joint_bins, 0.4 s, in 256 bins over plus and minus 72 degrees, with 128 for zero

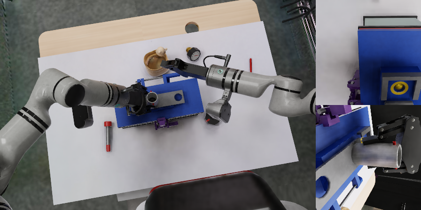R joints 36 89 -160 -67 -146 25 106, 406 -28 196, 48 78 -39, 12 39 91, 0. L joints -44 -96 130 73 -80 -57 -128, 322 32 144, 1 -50 -87, 100 1 1, 32. Camera 155 35 984, 18 -3 -98, -17 -98 0

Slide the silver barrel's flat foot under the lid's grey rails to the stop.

128 128 128 128 128 128 128 0 128 127 128 127 128 128 129 0
